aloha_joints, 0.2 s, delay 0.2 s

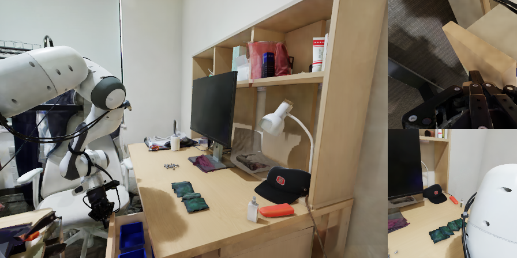R joints 14 61 34 -116 -76 117 -116, 327 268 -168, 15 -53 -83, 65 -58 48, 0. Camera 191 -551 390, 58 80 -16, 81 -59 2
[0.241, 1.071, 0.590, -2.017, -1.333, 2.041, -2.033, 0.00]

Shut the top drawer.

[0.397, 1.033, 0.411, -1.997, -1.642, 1.979, -2.222, 0.00]
